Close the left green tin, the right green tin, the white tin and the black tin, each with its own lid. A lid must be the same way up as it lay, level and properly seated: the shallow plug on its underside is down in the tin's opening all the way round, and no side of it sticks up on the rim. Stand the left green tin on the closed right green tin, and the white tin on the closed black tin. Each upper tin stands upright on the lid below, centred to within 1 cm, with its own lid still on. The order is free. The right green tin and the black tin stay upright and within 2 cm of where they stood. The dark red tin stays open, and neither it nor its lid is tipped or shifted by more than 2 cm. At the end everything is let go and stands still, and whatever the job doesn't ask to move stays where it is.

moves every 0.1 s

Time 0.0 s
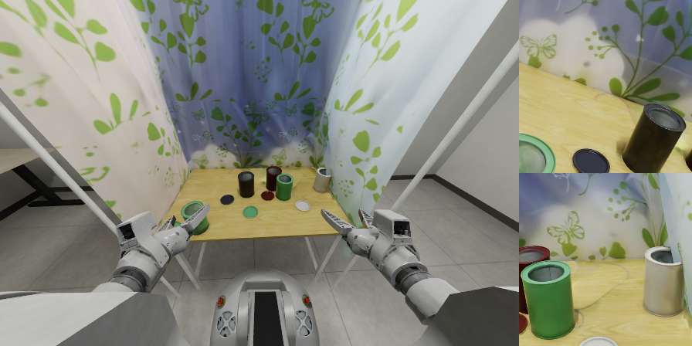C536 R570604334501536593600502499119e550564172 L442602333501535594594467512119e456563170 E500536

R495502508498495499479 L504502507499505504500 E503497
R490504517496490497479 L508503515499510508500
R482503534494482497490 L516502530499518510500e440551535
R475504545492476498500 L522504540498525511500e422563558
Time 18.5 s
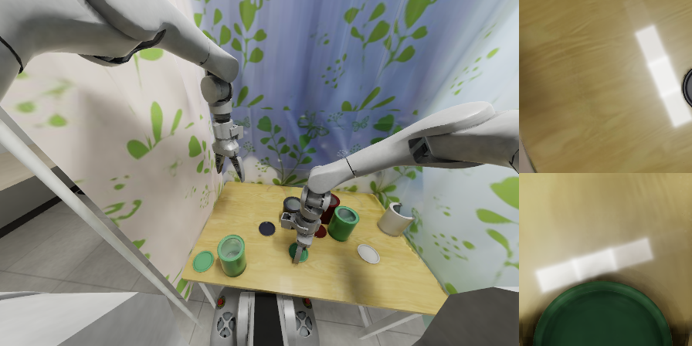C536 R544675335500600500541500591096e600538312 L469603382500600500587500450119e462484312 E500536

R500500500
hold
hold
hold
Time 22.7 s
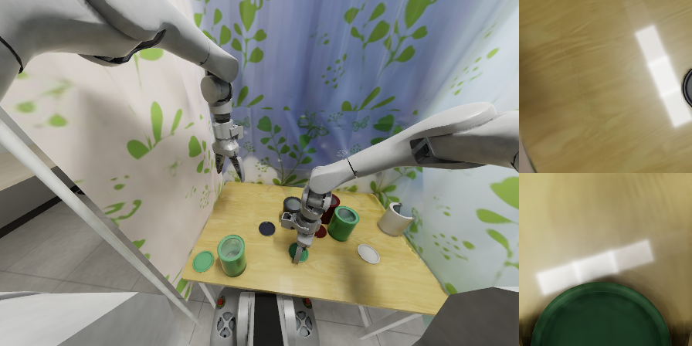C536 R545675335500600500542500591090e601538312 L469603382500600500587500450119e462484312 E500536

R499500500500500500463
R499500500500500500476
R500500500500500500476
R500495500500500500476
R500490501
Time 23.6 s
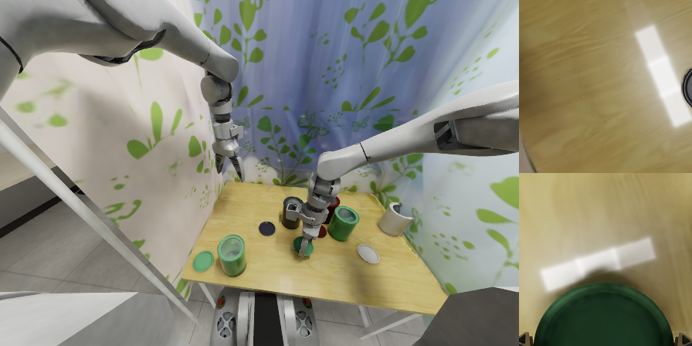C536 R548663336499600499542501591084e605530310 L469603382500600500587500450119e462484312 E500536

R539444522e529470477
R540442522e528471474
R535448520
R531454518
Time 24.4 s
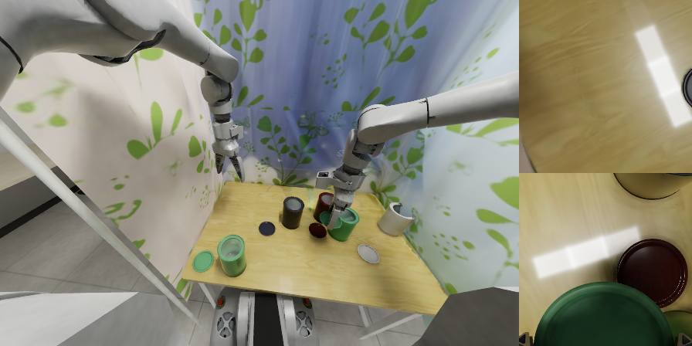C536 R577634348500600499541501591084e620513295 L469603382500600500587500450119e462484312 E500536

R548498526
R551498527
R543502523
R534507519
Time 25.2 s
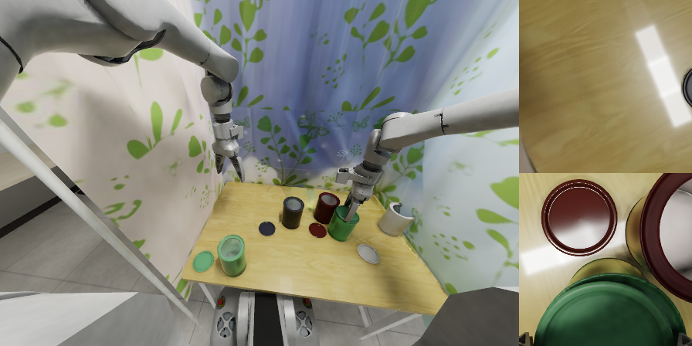C536 R599638360500600500542500591084e623515290 L469603382500600500587500450119e462484312 E500536

R501506500e501507499
R501504499
R502502499
hold
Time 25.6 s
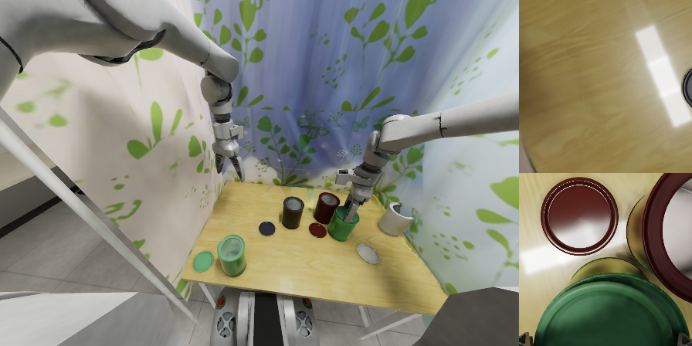C536 R599639359500600500542500591084e623517290 L469603382500600500587500450119e462484312 E500536

hold
R502501501
R503501500
hold
hold
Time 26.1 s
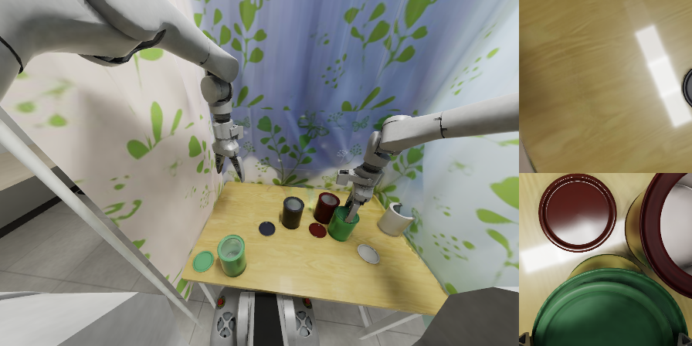C536 R600640359500600500542500591084e623517290 L469603382500600500587500450119e462484312 E500536

hold
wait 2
R500501500500499500514
R500502500500499500512
R502502501500499500511
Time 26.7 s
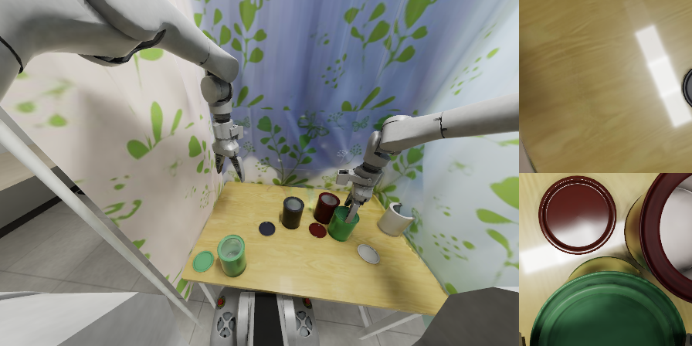C536 R600640360500600501541500591093e623517290 L469603382500600500587500450119e462484312 E500536

R504503503
R504503504
R503502504
R502501504
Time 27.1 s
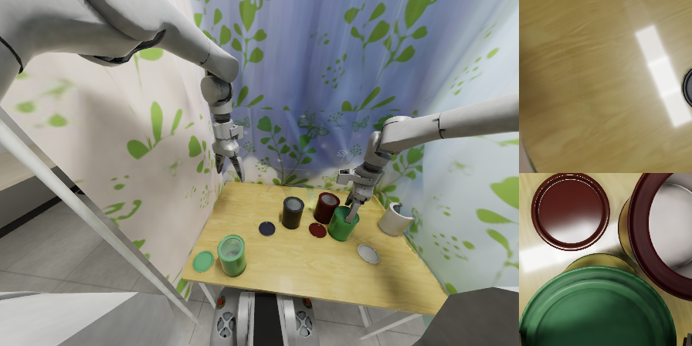C536 R602640361500600500541500591094e623517291 L469603382500600500587500450119e462484312 E500536

R501500505
R500499504
R499497503
R498491502
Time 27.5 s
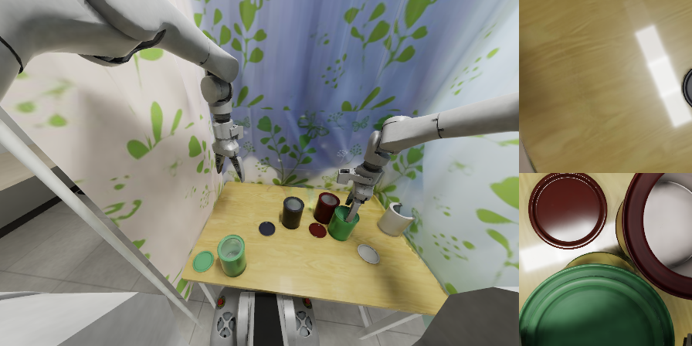C536 R602640362500600500541500591094e622517291 L469603382500600500587500450119e462484312 E500536

R498484502
R499487502
R501494501
R502499499
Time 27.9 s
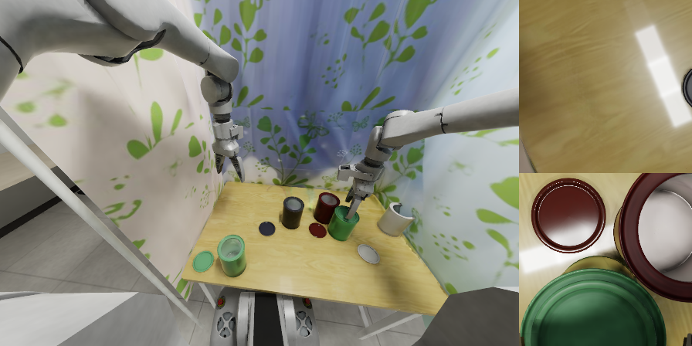C536 R601636363499600500541500591094e622516291 L469603382500600500587500450119e462484312 E500536

hold
hold
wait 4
R490500497500496499500
R480499495500491499500
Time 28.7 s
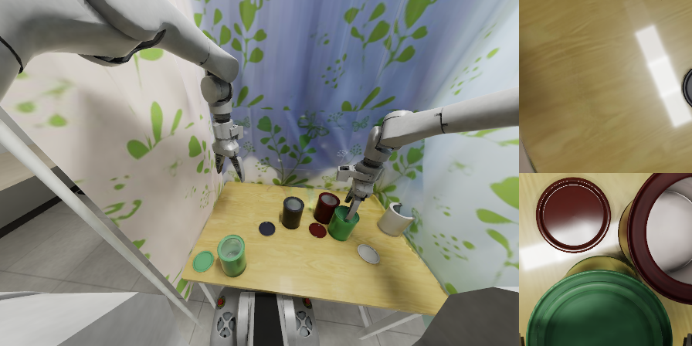C536 R601636362500600500539500592094e622515291 L469603382500600500587500450119e462484312 E500536

R463499492500482498500
R450499490500475498500
R437499487499469498500
R431499486500467497500
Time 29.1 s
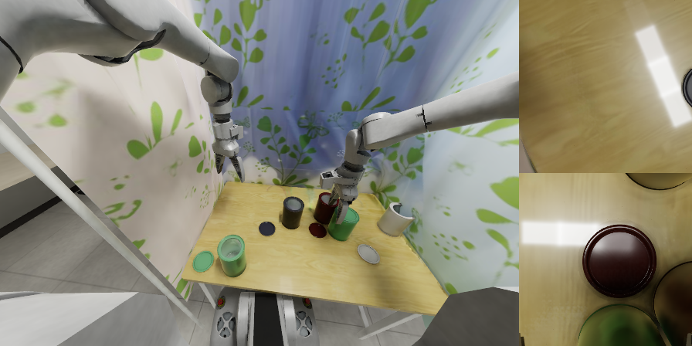C536 R580636357504600500503500600094e617511297 L469603382500600500587500450119e462484312 E500536

R427498485500465497500e476496526
R426499484500465497500e473499527
R428504478499466497500
R428504478500465498500
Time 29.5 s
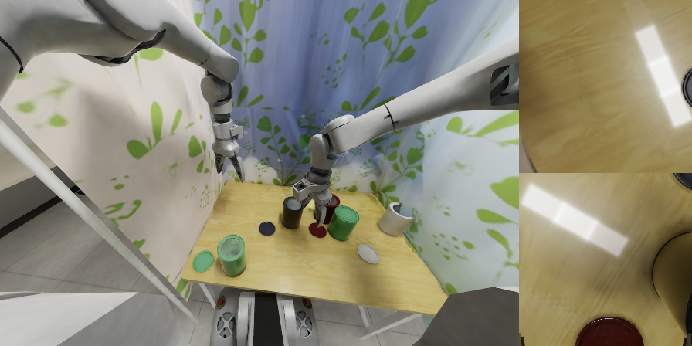C536 R552635352508600505457499590094e605508308 L469603382500600500587500450119e462484312 E500536

R427502479501465498500
R427502480501465498500
R427502480501465498500e453504524
R427502478501465498500e451507521
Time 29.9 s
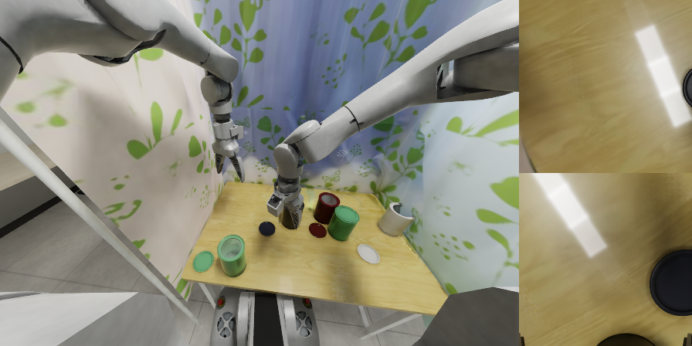C536 R524634346507599512420499560094e588507317 L469603382500600500587500450119e462484312 E500536

R428504476501465498500
R428503478502465498500
R427502478502465499500
R427502478502465499500e452512507
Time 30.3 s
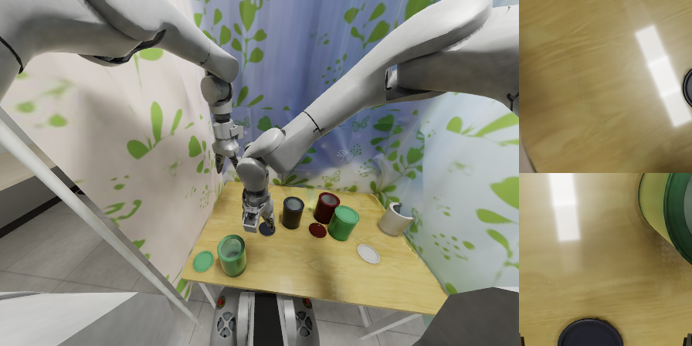C536 R496634340503598519401500516094e568508322 L469603382500600500587500450119e462484312 E500536

R427502478502466499500e454516504
R428503476501466500500
R428503476501465501500
R428502477502465501500
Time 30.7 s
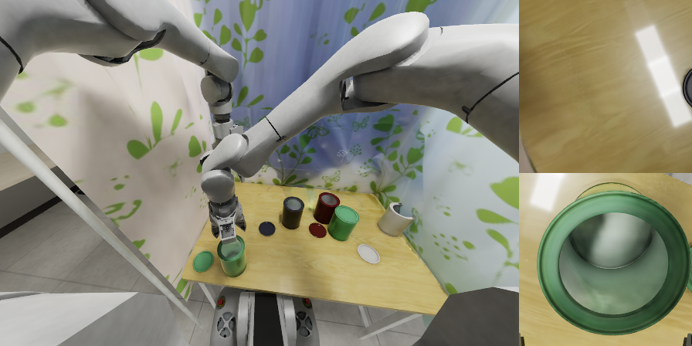C536 R472635334494598522403500474094e553512322 L469603382500600500587500450119e462484312 E500536

R432502478502468501500
R435502478501470501500e464530493
R447508481500476501500e472537493
R461517482499482501500
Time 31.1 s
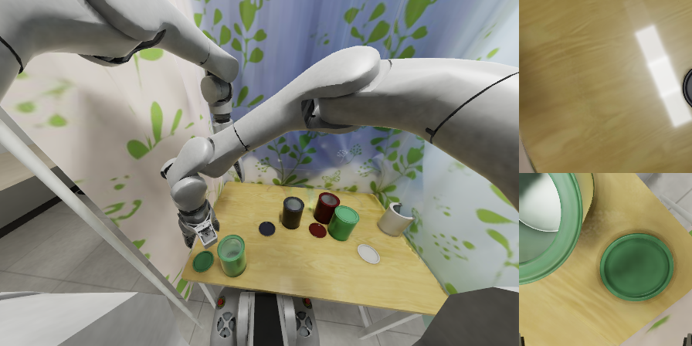C536 R446636329484596521423501436094e537522319 L469603382500600500587500450119e462484312 E500536

R472527485499488501500
R480535489499492500500e486542491
R489551493498496500500e492556490
R493561491497499500500
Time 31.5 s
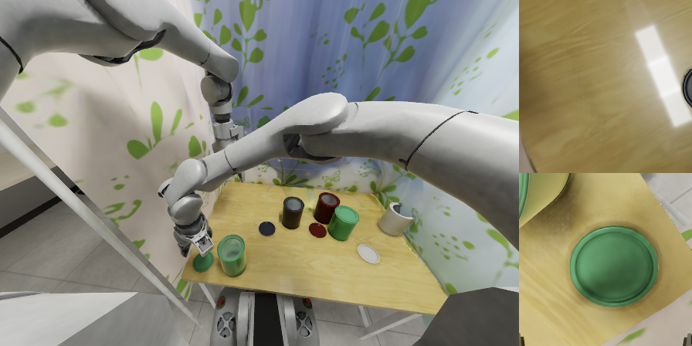C536 R439651329481596521430502429094e532537315 L469603382500600500587500450119e462484312 E500536

R497560491
R495551491e494550481
R495537492e498544483
R498530488496500500500
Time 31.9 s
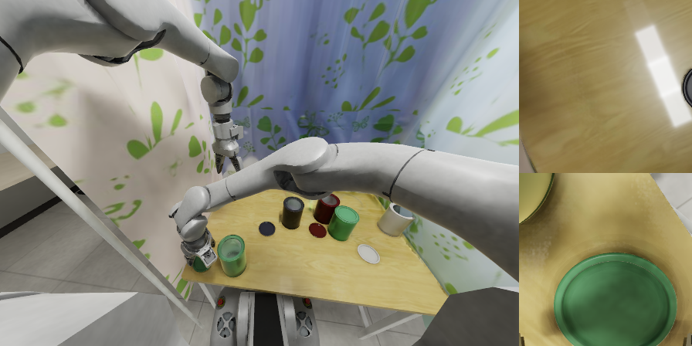C536 R438669329482596520430502429094e529553309 L469603382500600500587500450119e462484312 E500536

R498515491
R499506493e501509496
R499502495e502506498
R499502495
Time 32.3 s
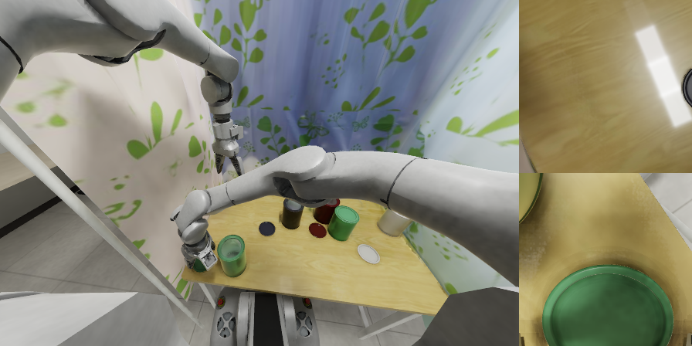C536 R438671328482596519430501428094e529556307 L469603382500600500587500450119e462484312 E500536

R499501496
R499500496
R499500497
R499500498
R499500498
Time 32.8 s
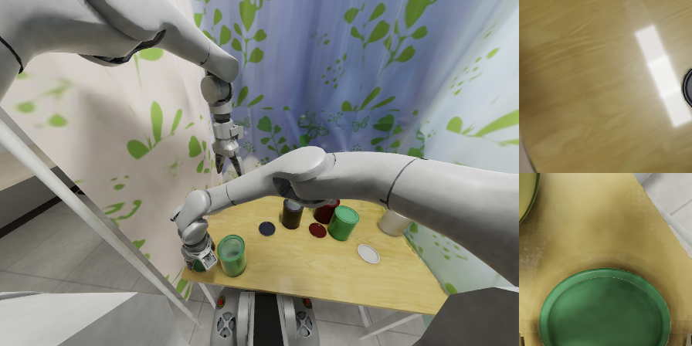C536 R438671327482597518430500428094e529557307 L469603382500600500587500450119e462484312 E500536

hold
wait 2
R500505500
R501509499
R502510500
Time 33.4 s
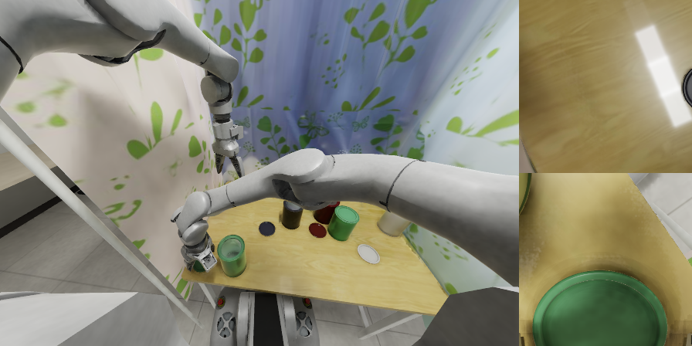C536 R438673327481597518430499428094e529558306 L469603382500600500587500450119e462484312 E500536

R502508501e504516494
R502505501e504514495
R504505497
R502502500
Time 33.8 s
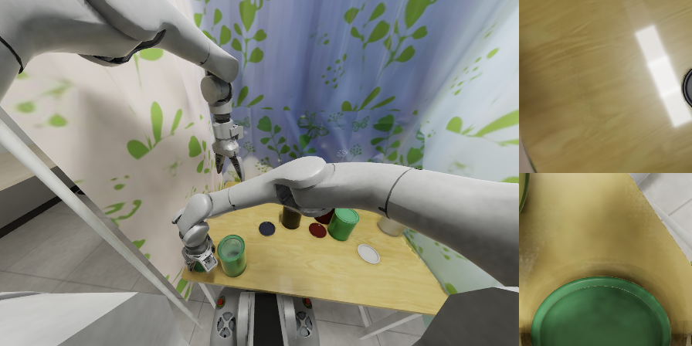C536 R438674327481597518430500428094e529561305 L469603382500600500587500450119e462484312 E500536

hold
hold
hold
R501500500501500500465
R501500500501500500465
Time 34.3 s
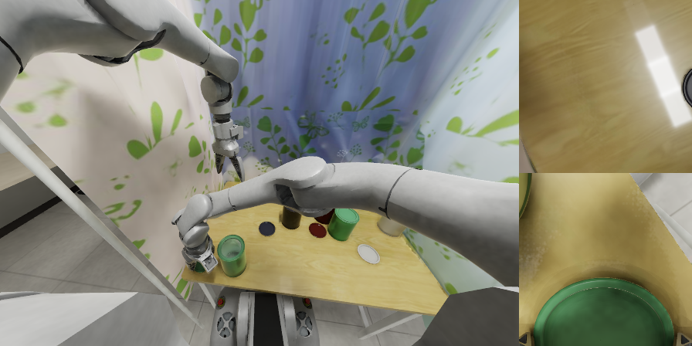C536 R438674327481597518430500428083e529562305 L469603382500600500587500450119e462484312 E500536

R500500501500501500477
R500501502500501500478e502505498
R500496499500500500478e504505499
R502492498
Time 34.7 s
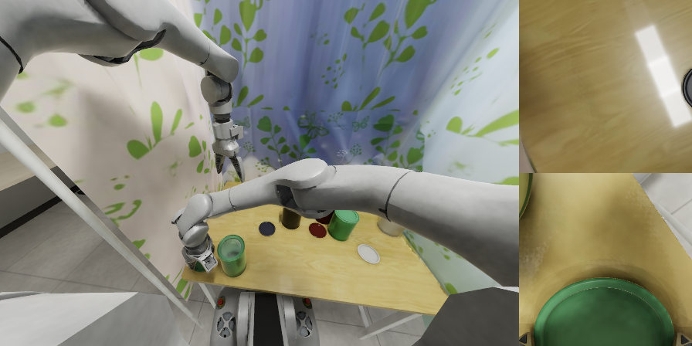C536 R438674327482597519430500429083e530562305 L469603382500600500587500450119e462484312 E500536

R502479498
R502468499
R502451501e513487514
R503441502e513482516
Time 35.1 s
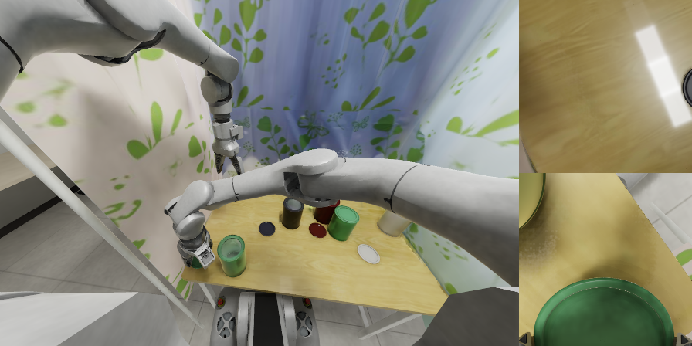C536 R439659325482597518430500429083e533558309 L469603382500600500587500450119e462484312 E500536

R505440500
R505439502
R507448503501499501490
R510457503501498501490e513463517
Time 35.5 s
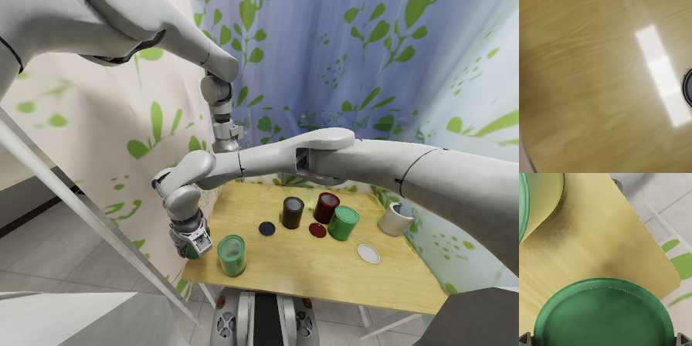C536 R440640324481597517430499428083e537550314 L469603382500600500587500450119e462484312 E500536

R518473503501495500490e519463518
R524482507502493500490
R538492505502489500490
R549497502501485500490
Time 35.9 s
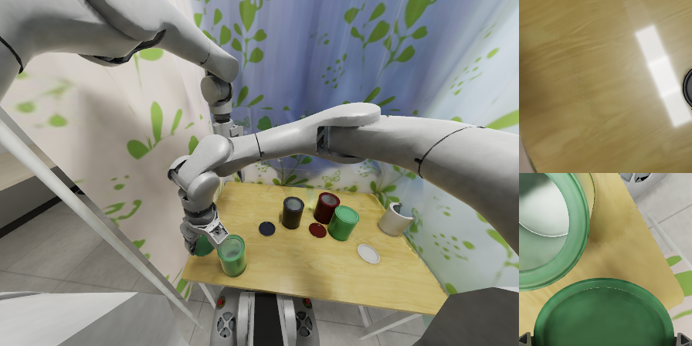C536 R452633323478596515441499419083e549540321 L469603382500600500587500450119e462484312 E500536

R553499502501485499490e550483510
R551499503501487499490e547485506
R538501505501490500490
R529507504501492500490
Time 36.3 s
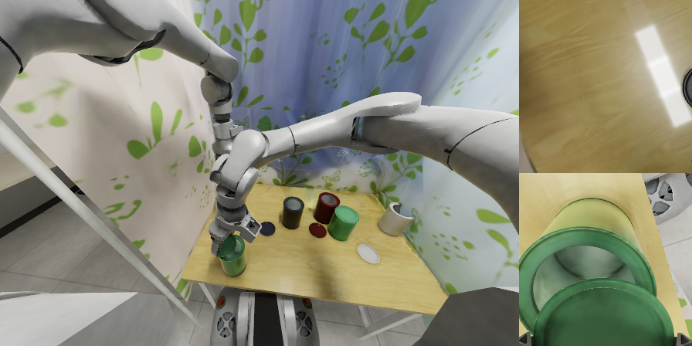C536 R469634323476596512456500410083e565536323 L469603382500600500587500450119e462484312 E500536

R517512502500496500490
R510514500500498499490
R504511500
R502508500
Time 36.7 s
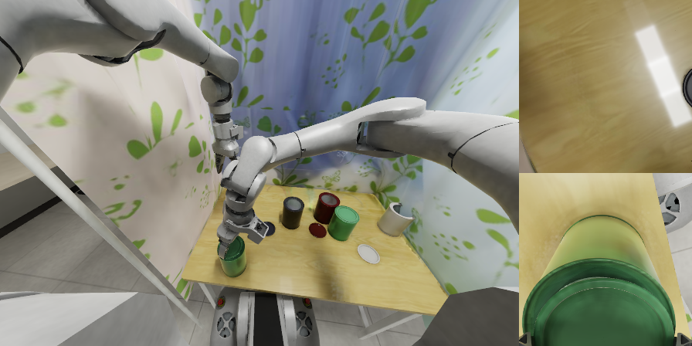C536 R472638323476597511459500409082e569538322 L469603382500600500587500450119e462484312 E500536

R500505500
R500502500
hold
hold
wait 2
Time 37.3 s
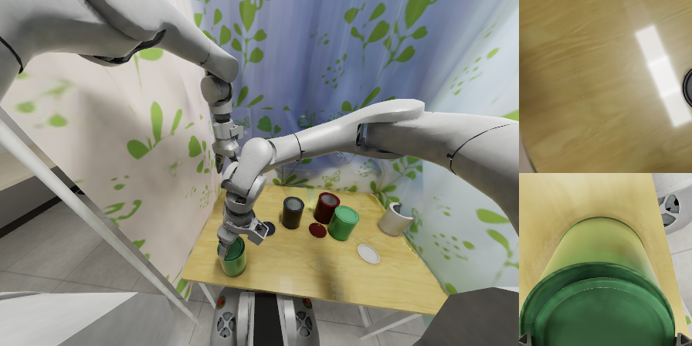C536 R472639323476597511459500409082e569539322 L469603382500600500587500450119e462484312 E500536

R500502501500500500514
R500503501500500500514
R500503503500500500512
R500502505
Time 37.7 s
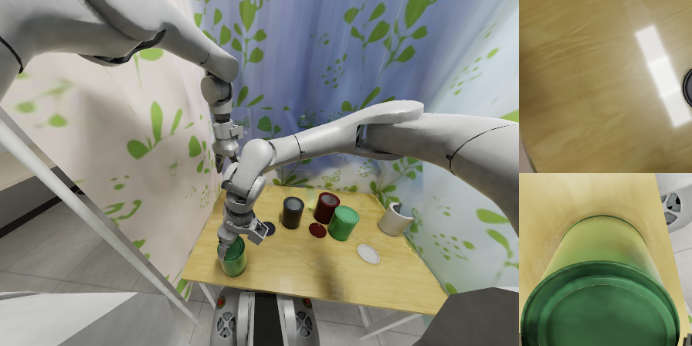C536 R472639324476596511459500409094e569540322 L469603382500600500587500450119e462484312 E500536

R502501506
R503501506
R503500506
R503500506
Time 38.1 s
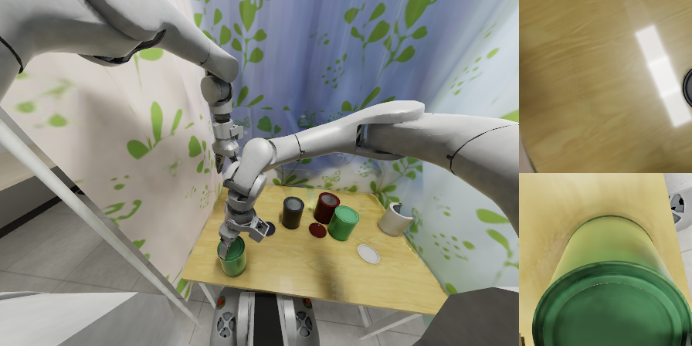C536 R473640325476597511459500409094e569540322 L469603382500600500587500450119e462484312 E500536

R501498504
R500497503
R500489501
R500482501
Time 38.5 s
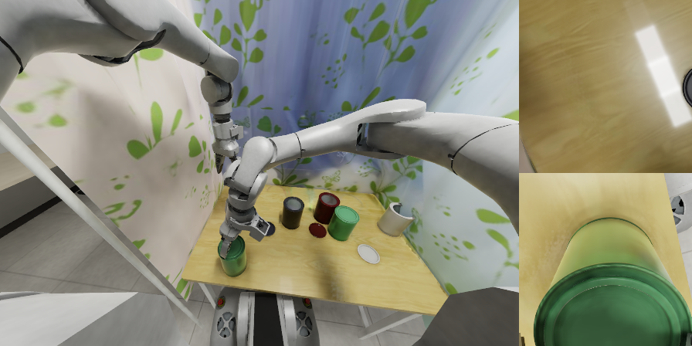C536 R473638325477597510459500409094e569539322 L469603382500600500587500450119e462484312 E500536

R499485502
R499492503
R499496501
R499496501
R499496501
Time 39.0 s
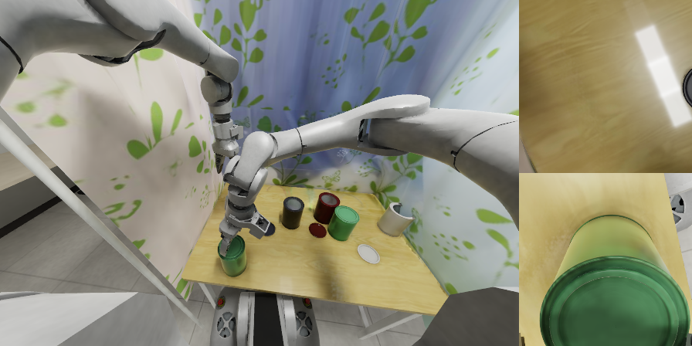C536 R473636326477597511459500409094e569537322 L469603382500600500587500450119e462484312 E500536

R499496501
R499497501
hold
hold
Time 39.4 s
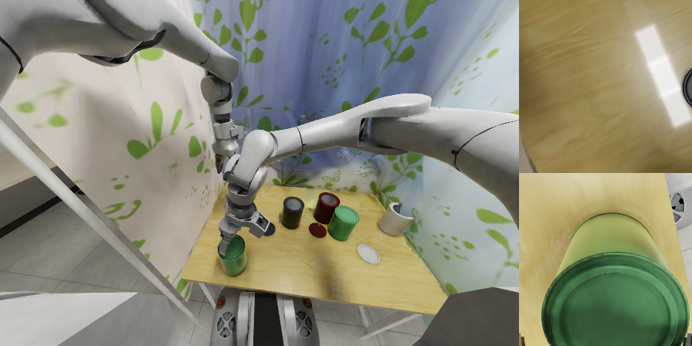C536 R473636326476597511459500409094e570537323 L469603382500600500587500450119e462484312 E500536

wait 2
R507500508499497499500
R514500516498494498500
R528500532499490495500
R537500541499486493500
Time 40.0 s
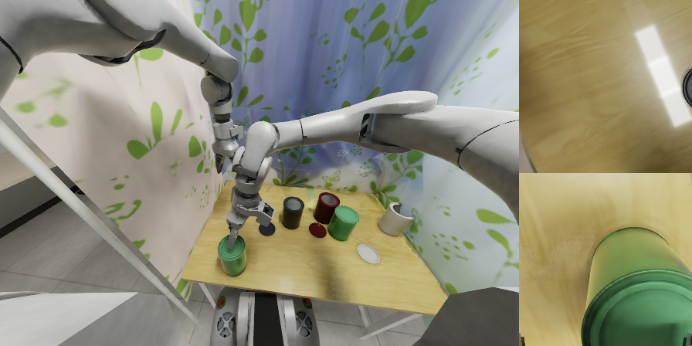C536 R480635334479598506470500405094e571535323 L469603382500600500587500450119e462484312 E500536

R540501542498486492500
R538502536498488492500e499484502
R529510525498491494500e499479502
R520511525500492496500
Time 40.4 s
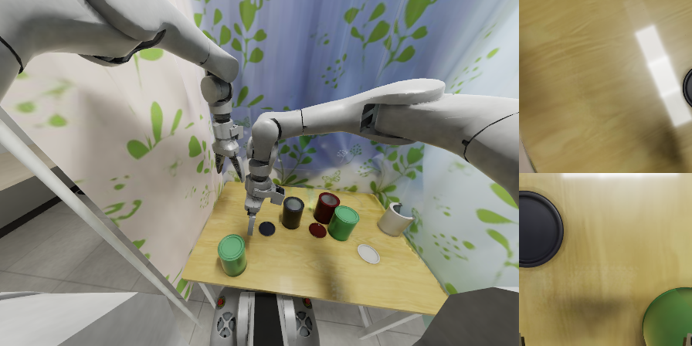C536 R494638347488599501486499401094e570531323 L469603382500600500587500450119e462484312 E500536

R519526526500491496500
R523540528500490495500
R525549530500489495500e489510500
R525554530500488495500
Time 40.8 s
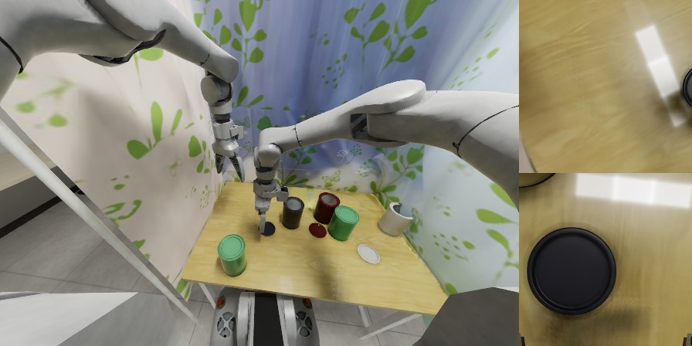C536 R503651358494600500498500400094e569531323 L469603382500600500587500450119e462484312 E500536

R519550524500490496500
R514546516500492497500
R508537506499495498500
R503530499
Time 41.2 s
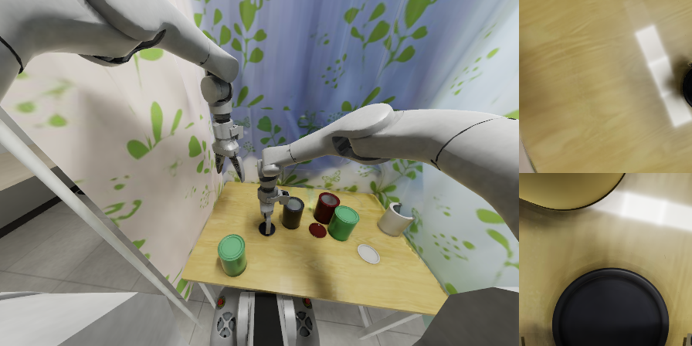C536 R509668367499600500509500400094e564540322 L469603382500600500587500450119e462484312 E500536

R501518497
R502510496
R503505498
R503504498
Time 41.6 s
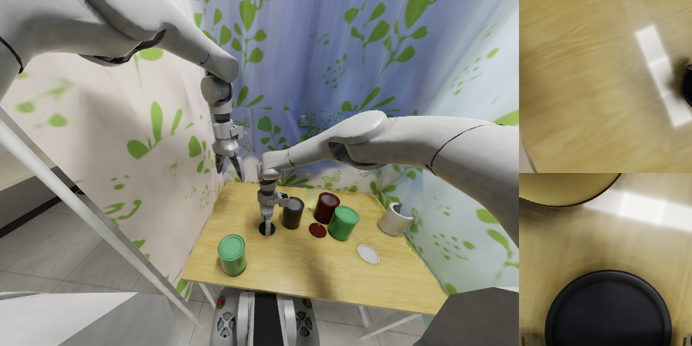C536 R509671366499600500509500400094e563543321 L469603382500600500587500450119e462484312 E500536

R502502499
hold
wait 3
R502505499
R504509498
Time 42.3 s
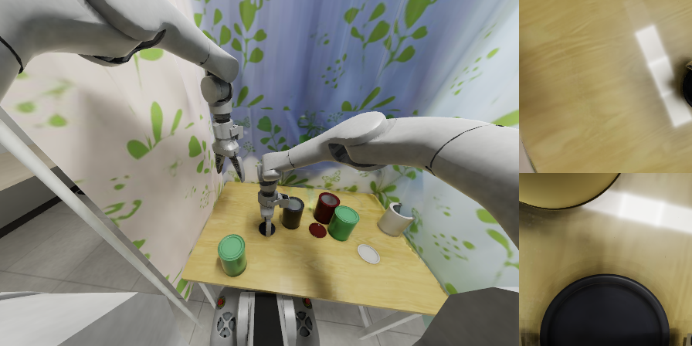C536 R510673365499600499510499400094e563544321 L469603382500600500587500450119e462484312 E500536

R503509499
R502507500
R500503501
hold
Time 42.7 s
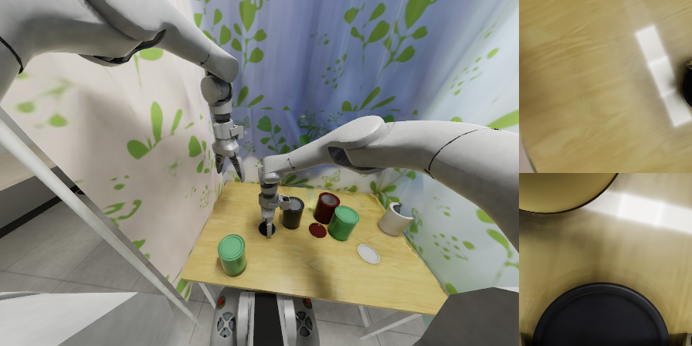C536 R511675365499600499509499400094e563545321 L469603382500600500587500450119e462484312 E500536

hold
hold
hold
R500500501501500499466
R500500501501500499466
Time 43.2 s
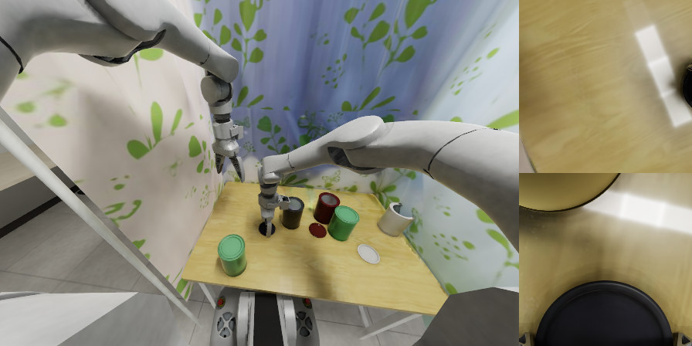C536 R510675365500600500510500400084e563545321 L469603382500600500587500450119e462484312 E500536

R501500500500500500476
R501500499500500500476
R500496499500500500476
R500491500
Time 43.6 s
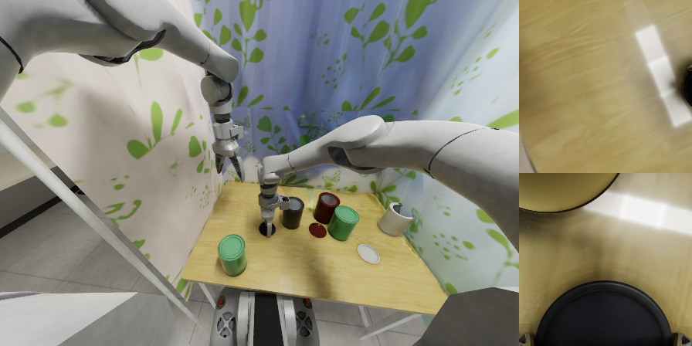C536 R511675365500600500510500401084e563544321 L469603382500600500587500450119e462484312 E500536

R500477501
R499464502
R498447504
R499436504
